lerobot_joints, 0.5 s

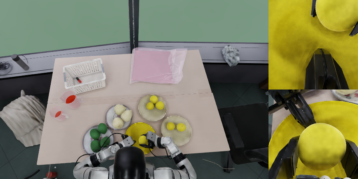R joints -8 -49 20 -17 29 17 52, 197 -57 37, 14 88 -45, 96 -23 -16, 53. L joints -18 44 -47 -36 -30 39 -1, 192 -11 14, 39 -71 -59, -88 -48 0, 0. Camera 22 -19 1097, 44 1 -90, 0 -100 -1
{"right_j1.pos": -8.5, "right_j2.pos": -49.4, "right_j3.pos": 20.0, "right_j4.pos": -17.3, "right_j5.pos": 29.0, "right_j6.pos": 17.3, "right_j7.pos": 51.8, "right_grip.pos": 63, "left_j1.pos": -18.3, "left_j2.pos": 44.5, "left_j3.pos": -47.3, "left_j4.pos": -36.2, "left_j5.pos": -30.4, "left_j6.pos": 39.3, "left_j7.pos": -1.3, "left_grip.pos": 0}

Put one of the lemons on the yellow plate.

{"right_j1.pos": -9.3, "right_j2.pos": -47.6, "right_j3.pos": 22.2, "right_j4.pos": -15.6, "right_j5.pos": 27.3, "right_j6.pos": 16.0, "right_j7.pos": 52.1, "right_grip.pos": 87, "left_j1.pos": -18.2, "left_j2.pos": 44.8, "left_j3.pos": -47.8, "left_j4.pos": -35.4, "left_j5.pos": -30.7, "left_j6.pos": 40.8, "left_j7.pos": -1.4, "left_grip.pos": 0}
